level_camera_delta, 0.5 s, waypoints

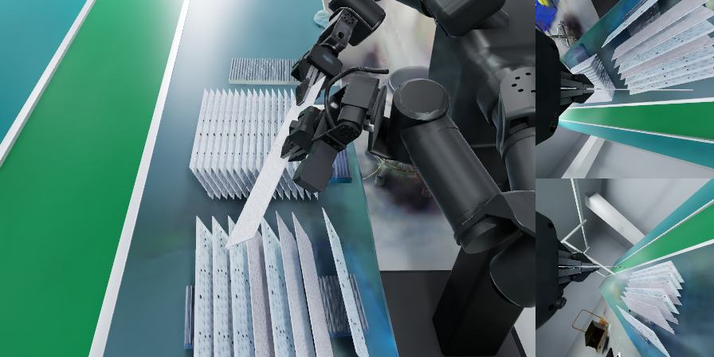R 78 596 897, -37 30 -88, 81 56 -15, 3. L 43 603 734, -45 78 45, -82 -56 15, 3. Camera 983, 0 67 74, 100 0 0

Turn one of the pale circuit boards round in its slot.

R501499499500499500527 L499500500500500500497
